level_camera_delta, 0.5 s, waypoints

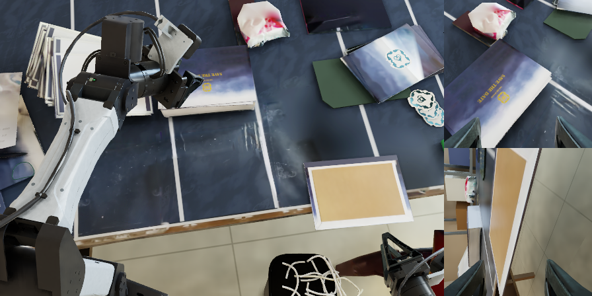R 350 896 174, -25 30 92, 21 94 -25, 45. L -58 694 453, 55 63 54, 72 -2 -70, 56. Camera 915, 1 92 40, 100 -1 0

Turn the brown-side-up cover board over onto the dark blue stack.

R518520501488521515501 L404477459511471501501
